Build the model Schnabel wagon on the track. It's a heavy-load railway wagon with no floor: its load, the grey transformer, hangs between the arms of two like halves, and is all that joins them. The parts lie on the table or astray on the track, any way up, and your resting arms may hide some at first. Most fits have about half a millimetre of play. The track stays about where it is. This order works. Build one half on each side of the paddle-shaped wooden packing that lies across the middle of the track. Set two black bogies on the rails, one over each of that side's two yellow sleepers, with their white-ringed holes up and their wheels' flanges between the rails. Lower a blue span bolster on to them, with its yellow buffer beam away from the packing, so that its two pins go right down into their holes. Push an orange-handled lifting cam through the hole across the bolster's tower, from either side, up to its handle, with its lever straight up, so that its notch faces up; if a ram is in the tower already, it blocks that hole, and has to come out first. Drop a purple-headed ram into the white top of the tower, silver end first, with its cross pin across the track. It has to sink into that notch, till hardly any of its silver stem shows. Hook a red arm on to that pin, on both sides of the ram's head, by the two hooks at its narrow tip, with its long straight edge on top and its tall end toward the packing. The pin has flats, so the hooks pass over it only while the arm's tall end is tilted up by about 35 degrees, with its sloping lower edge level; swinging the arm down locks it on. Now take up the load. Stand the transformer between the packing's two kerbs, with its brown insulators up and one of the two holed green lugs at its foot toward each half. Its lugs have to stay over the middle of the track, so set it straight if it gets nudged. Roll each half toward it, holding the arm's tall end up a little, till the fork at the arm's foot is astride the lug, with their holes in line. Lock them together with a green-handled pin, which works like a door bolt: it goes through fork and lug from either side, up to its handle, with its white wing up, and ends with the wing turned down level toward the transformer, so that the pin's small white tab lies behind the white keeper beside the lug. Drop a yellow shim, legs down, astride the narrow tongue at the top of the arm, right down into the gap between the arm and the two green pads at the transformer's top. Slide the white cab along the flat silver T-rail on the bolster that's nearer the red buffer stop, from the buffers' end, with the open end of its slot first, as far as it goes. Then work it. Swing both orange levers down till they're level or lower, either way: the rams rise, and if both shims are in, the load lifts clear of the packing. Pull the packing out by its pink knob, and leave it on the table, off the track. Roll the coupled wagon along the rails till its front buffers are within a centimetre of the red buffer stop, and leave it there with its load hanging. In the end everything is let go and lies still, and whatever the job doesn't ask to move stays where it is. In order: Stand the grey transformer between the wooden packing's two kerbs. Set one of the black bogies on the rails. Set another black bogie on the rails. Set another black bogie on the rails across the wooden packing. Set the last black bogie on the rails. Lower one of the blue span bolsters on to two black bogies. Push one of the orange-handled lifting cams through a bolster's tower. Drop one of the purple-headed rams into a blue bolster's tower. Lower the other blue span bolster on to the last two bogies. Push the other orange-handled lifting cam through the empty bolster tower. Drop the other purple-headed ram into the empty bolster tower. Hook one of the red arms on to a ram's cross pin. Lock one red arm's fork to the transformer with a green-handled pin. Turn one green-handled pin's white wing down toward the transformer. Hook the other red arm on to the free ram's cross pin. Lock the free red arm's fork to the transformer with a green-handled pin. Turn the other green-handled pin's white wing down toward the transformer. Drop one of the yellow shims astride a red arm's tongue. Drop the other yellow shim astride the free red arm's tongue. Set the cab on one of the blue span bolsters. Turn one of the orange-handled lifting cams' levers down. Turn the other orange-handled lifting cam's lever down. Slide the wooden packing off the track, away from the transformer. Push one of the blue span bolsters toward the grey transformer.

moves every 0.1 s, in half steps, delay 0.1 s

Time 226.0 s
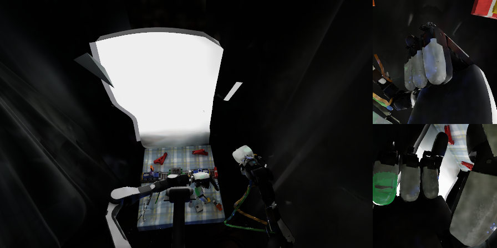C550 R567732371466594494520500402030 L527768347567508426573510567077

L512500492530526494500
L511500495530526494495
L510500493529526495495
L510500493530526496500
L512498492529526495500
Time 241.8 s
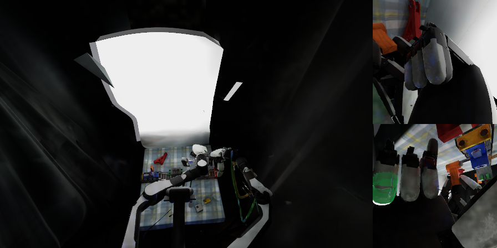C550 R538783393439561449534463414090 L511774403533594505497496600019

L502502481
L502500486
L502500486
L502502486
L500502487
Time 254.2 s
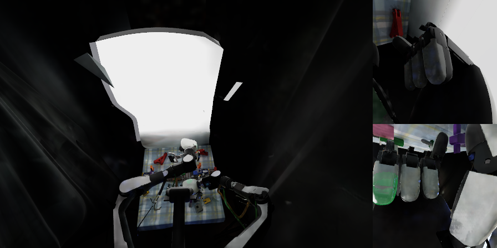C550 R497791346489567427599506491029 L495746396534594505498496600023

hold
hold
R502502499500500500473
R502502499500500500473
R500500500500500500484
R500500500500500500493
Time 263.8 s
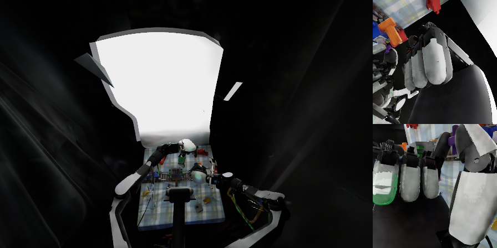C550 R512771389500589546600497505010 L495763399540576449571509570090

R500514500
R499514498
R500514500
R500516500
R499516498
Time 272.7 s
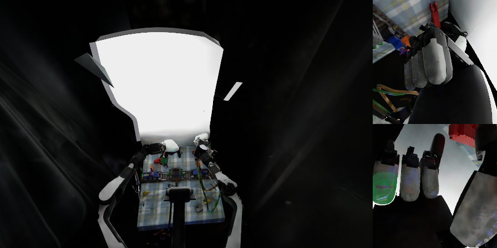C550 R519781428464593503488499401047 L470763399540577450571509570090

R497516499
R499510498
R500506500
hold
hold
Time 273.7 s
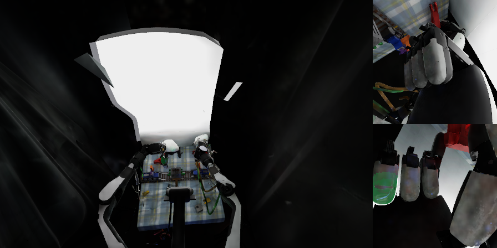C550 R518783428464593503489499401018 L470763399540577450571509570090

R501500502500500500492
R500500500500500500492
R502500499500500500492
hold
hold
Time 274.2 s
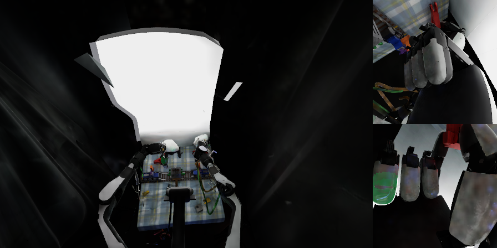C550 R518783428465593503489499401018 L470763399540577450571509570090

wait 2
R500478500 L473488495496496502500
R501456502 L446474491495488503500
R504446503 L434466493495486503500
R493434499 L425472497496482502500
R483432488502500499490 L420482493495480503500
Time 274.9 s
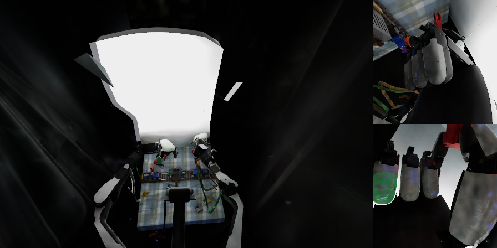C550 R517776427464593502489498401018 L460759397543575449565514575090

R474430484 L420488488493480504500
R460438478501496497490 L423490489493480504500
R454448471501496497490 L423492489493478504500
R445452467501496497490 L422494487493478504500
R463468480 L447494493496486502500
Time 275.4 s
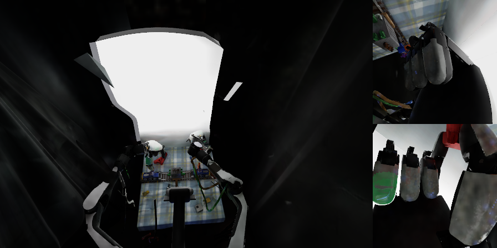C550 R508763421466594501491498400018 L443758393550572452550522584090

R461474479504496498490 L448496495496486502500
R452476470503496496490 L443498493494484501500
R437472462501492497490 L430500490493480504500
R447476475502492499490 L444500495495484503500
R445480474502494499490 L441506494495486503500
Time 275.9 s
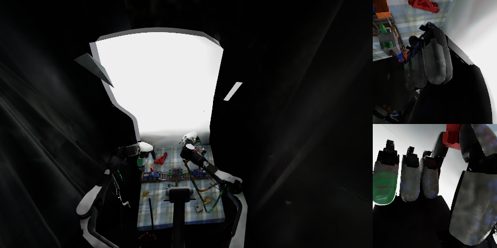C550 R497758414467595501495499400018 L430758391554571454539527588090

R442482469501496497490 L437512491494486501500
R434480461502494495490 L431516487492484502500
R423480458503492496490 L446512491495488503500
R418482456501490497490 L471504496499492503500
R423484458501492497490 L493500499
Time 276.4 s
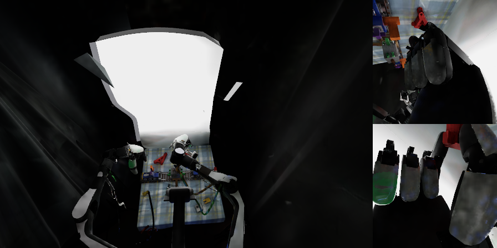C550 R484756406470595500498499400018 L418760390557570457530531590090

R425484457501492497490
R425486457503492496490
R422488456504494498490
R422490456502494499490
R422490456501494497490
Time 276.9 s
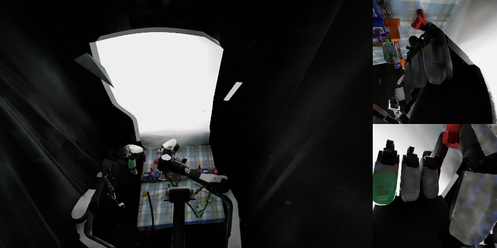C550 R469754396472596499501499400018 L419760389557570457530531590090

R423490458501494497490
R426492459
R435494463
R444494468
R454496476
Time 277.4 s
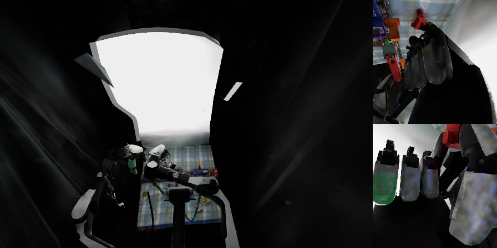C550 R454754387473596498504499400018 L419760389557570457530531590090

R466496481502498499490
R479506490
R491512496
R498516501
R501516502
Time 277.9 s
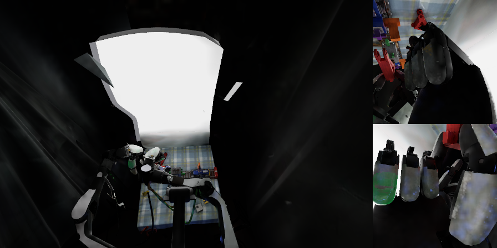C550 R450756385473596498505500400018 L419760389557570457530531590090

R499514503
R497512504
R497512504
R498506501
hold
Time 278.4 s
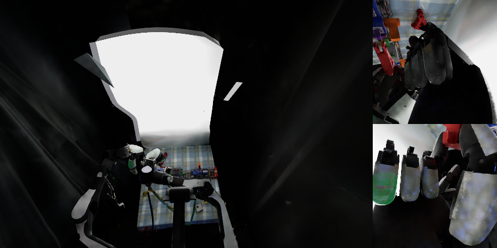C550 R450759385474596498504499400018 L419760389557570457530531590090

R499496503
R499496503
R499496503
hold
R499498503499500503490
R497498504496500506490
R500500504496500506490
R500498504
R504504504
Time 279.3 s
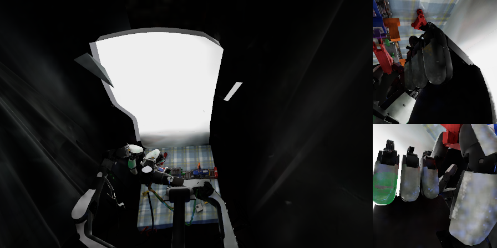C550 R449760384471596496505498400018 L419760389557570457530531590090

R500510500
R500516500
R502518499
R503518501
R503516501
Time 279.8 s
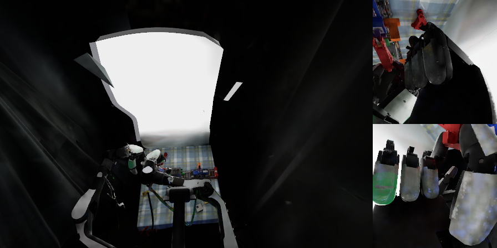C550 R449762385470596497505499400018 L419760389557570457530531590090

R503516501
R502520499
R501512502
R501504502
hold
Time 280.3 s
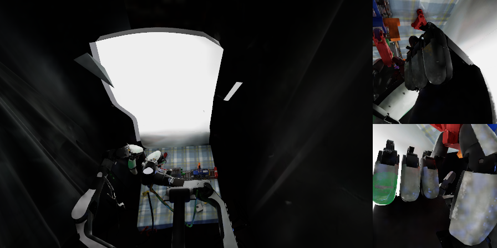C550 R449765385471596497505498400018 L419760389557570457530531590090

hold
R501504502501502502490
R503508501499502507490
R507512501498502514490
R510514502498500519490
R518516504499500521490
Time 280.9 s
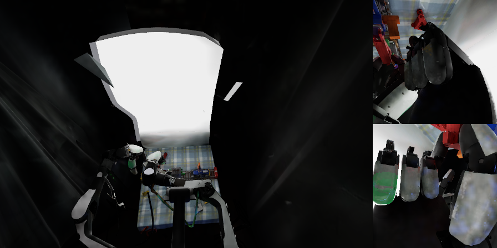C550 R448766385462592497504498400018 L419760389557570457530531590090

R520518504500500522490
R520518504499500525490
R520518504497500526490
R521518505498500528490
R518518504498500528490
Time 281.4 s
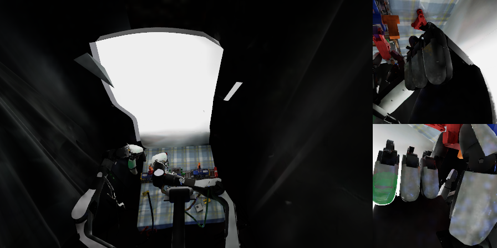C550 R449770385441581496504498400018 L419760389557570457530531590090

R517512503499500516490
R515510504499500516490
R511512504498500523490
R513512503499500516490
R513512503498500514490
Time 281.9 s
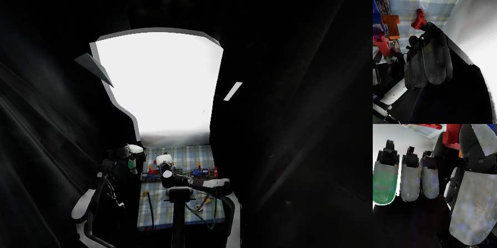C550 R451773385428569495504498400018 L419760389557570457530531590090

R508512503499500521490
R508510503499500516490
R513508503
R510504502
R507504501
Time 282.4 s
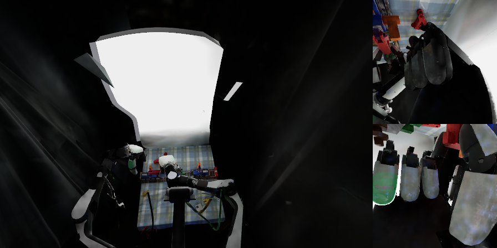C550 R451774385421562495505499400018 L419760389557570457530531590090

R507504501
R507504501
R507504501
R504504500
R503504501
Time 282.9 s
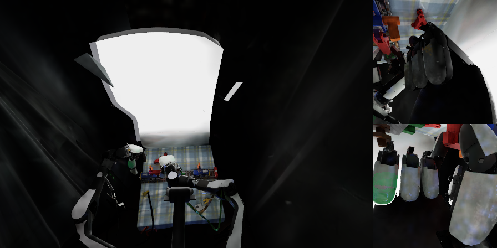C550 R451774385421561495505498400018 L419760389557570457530531590090

hold
hold
hold
hold
hold
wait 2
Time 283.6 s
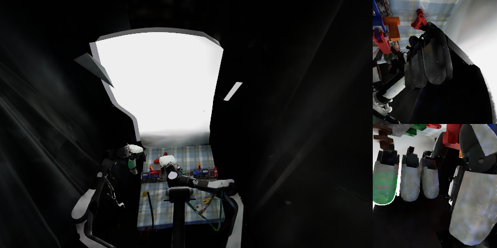C550 R452775385422562495505498400018 L419760389557570457530531590090

R496492500
R496492500
R496494500
R494492501502498499490
R492490502504496498490
R501492502
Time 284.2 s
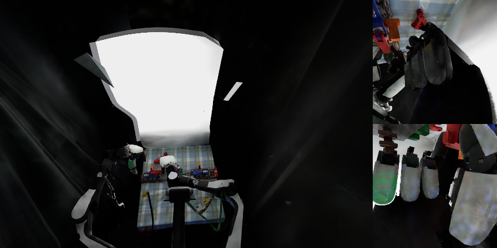C550 R452775385423563495505498400018 L419760389557570457530531590090

R512496501500500500490
R518498500
R521498503
R515498504
R513498503
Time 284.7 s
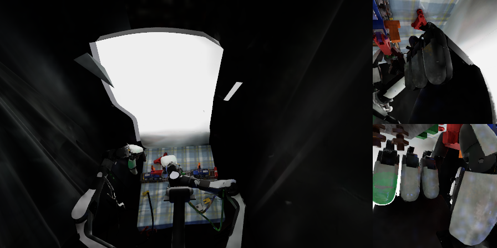C550 R455774385423563495505498400018 L419760389557570457530531590090

R514498502
R514498502
R515498504
R514498502
R514498502
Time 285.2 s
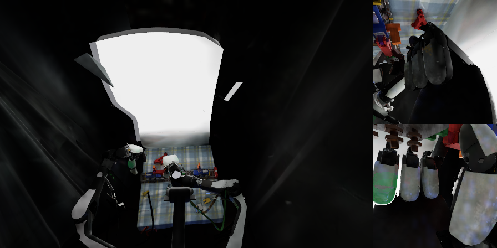C550 R458774385423563495506498400018 L419760389557570457530531590090

R510498502
hold
hold
hold
hold
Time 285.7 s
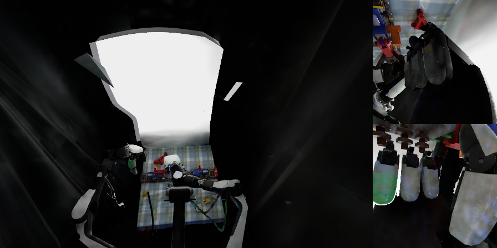C550 R459774386423563495505499400018 L419760389557570457530531590090

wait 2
R500500500501500502522
R500500500500500500522
R500500500500500500517
R499502498500500500510
R497502499500500500507
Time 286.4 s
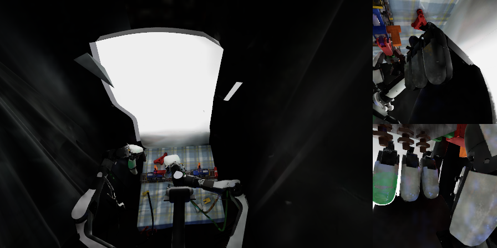C550 R459774386422563495505499400028 L419760389557570457530531590090

R497500499500500500506
R499500498500500500505
R500500500500500500505
R500500500500500500505
R500500500500500500505
R500500500500500500505
R500500500500500500505
R498472501 L521500485507512505500
R499444503 L543498470515524513500
R515426504 L549498464521528514496
R537426506 L542498468520524513500
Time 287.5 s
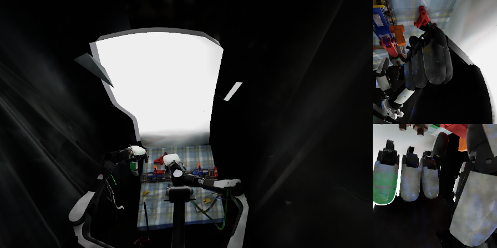C550 R459766385423563494507499400030 L425760386547577457538526589090

R543446505 L524500477516516510500
R553450507 L517502480517514512500
R555446504 L516502483520514513500
R554448505 L517502480517514512500
R535468507 L522502478520516513500
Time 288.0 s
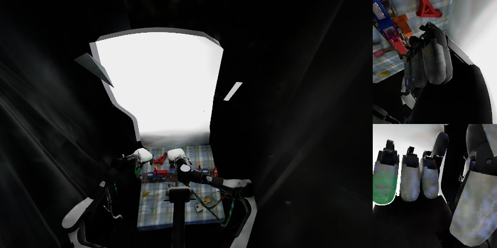C550 R469754385423563494506499400030 L430760382534587464548517586090

R515490504 L522504478524520517500
R504498500 L527504473526522516494
L530504471526524516494
L527506473526524516493
L527506473525524514495
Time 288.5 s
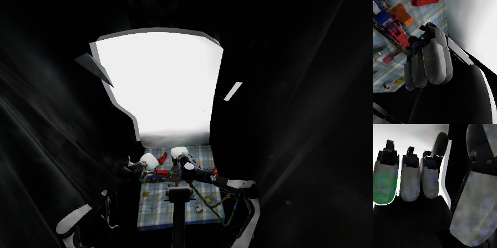C550 R472752386422563496505499400030 L436761378515597481561506579085

L526508471525524514494
L526508471525526514500
L526510471524528513495
L527510473521528512500
L525512474521528512495
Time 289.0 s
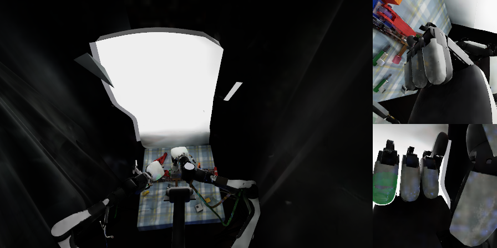C550 R471752386422563495505499400030 L443762373501600501577498564079

L525512474521528510500
L525514474519530511494
L523514475519532511500
L522518478517534507494
L521520479515534508500
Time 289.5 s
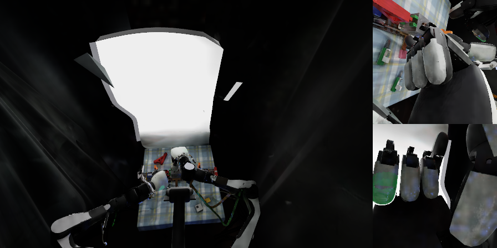C550 R471752386422563495505499400030 L449765367495598521591496540072

L519522479513534507495
L521524480513534507500
L521526480512534505500
L523530479511536504500
L523536479508536503500
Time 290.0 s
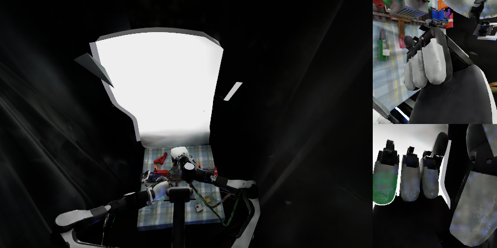C550 R471752386422563495505499400030 L455770362499594533599498511068

L521542480506536504500
L514530488504522503500
L510530493500514500500
L508530494498510501500
L506532495499510503500
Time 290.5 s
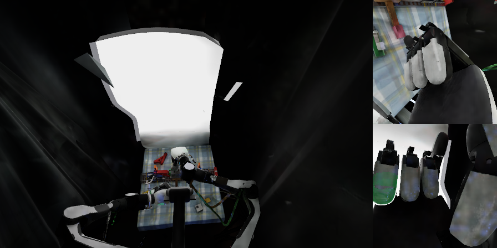C550 R471752386422563495505499400030 L458777359504593536600499492068

L506526495498508501500
L506522495498506501500
L505520497498506501500
L505518497498506501500
L505516497498506501500
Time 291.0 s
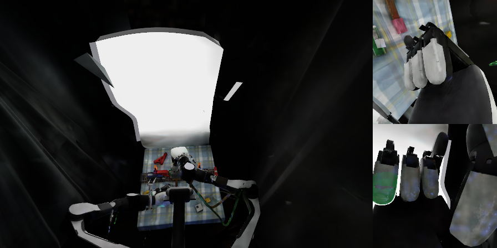C550 R471752386422563495505499400030 L460781358505593535599500486068

L504518496498506501500
L503512496
L499508498
hold
hold
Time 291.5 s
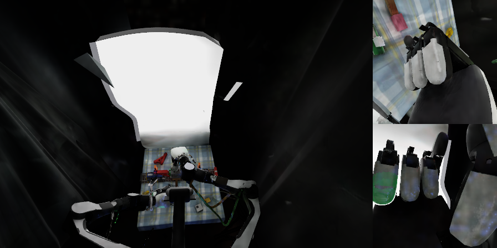C550 R471752386422563495505499400030 L460783358506594534599500484068

hold
L498506501501500502482
L498510501501500502482
L500520500500500500474
L500526500500500500482
